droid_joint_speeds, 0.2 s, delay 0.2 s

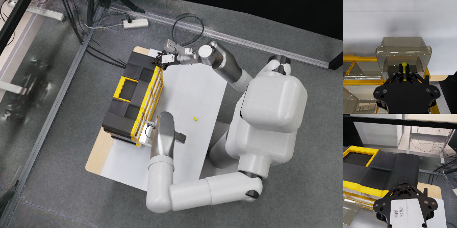R joints 1 7 5 -126 -1 55 22, 507 -195 325, 91 26 -31, 27 -96 1, 0. L joints -94 26 120 -100 20 -10 -58, 404 90 128, 18 -1 -98, -2 100 -1, 5. Camera 234 328 1438, 9 -27 -96, -95 -33 0

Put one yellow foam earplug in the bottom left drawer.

[-0.01, 0.00, 0.01, -0.01, 0.00, 0.00, 0.00, 1.00, 0.29, -0.17, 0.10, 0.39, 0.18, 0.00, 0.23, 0.95]
